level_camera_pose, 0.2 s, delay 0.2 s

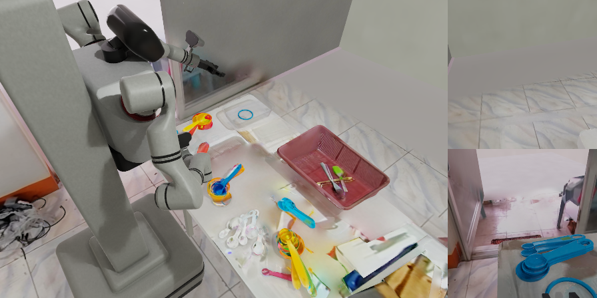R -209 936 848, -45 54 71, 86 2 52, 23. L -23 837 1275, 71 59 39, 47 1 -88, 63. Camera 966, 0 73 68, 100 0 0
R448734462455554571586502552023 L494709569571559539547501412063

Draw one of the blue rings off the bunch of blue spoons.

R455733467451560563579501561017
